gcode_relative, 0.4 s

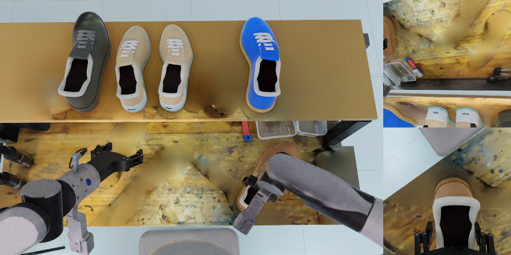R 285 -209 82, -2 1 -100, 56 83 -1, 67. L 338 142 365, 55 -32 -77, 27 94 -20, 69. Camera 151 -7 1118, 31 -1 -95, -1 -100 0

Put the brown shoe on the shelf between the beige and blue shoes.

T1 G91 G1 X18.6 Y-2.8 Z-0.3 A-3.7 B-5.6 C-8.6 S26.9
